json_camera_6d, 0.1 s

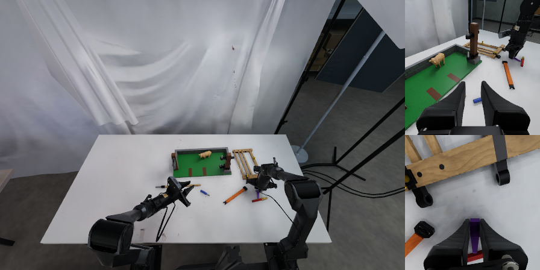R 325 316 993, 1 68 74, 98 14 -13, 13. L -63 253 854, 72 -24 65, 64 57 -51, 23. Camera 967, -1 -66 -75
{"right": {"position": [0.325, 0.316, 0.993], "rotation": [0.188, -0.725, 0.662, 0.982, 0.135, -0.132], "gripper": 0.013}, "left": {"position": [-0.063, 0.253, 0.854], "rotation": [0.249, -0.786, -0.566, 0.644, 0.571, -0.509], "gripper": 0.023}}

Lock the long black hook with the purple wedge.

{"right": {"position": [0.324, 0.315, 0.996], "rotation": [0.182, -0.733, 0.655, 0.983, 0.131, -0.126], "gripper": 0.000}, "left": {"position": [-0.063, 0.253, 0.854], "rotation": [0.249, -0.786, -0.566, 0.643, 0.571, -0.510], "gripper": 0.022}}
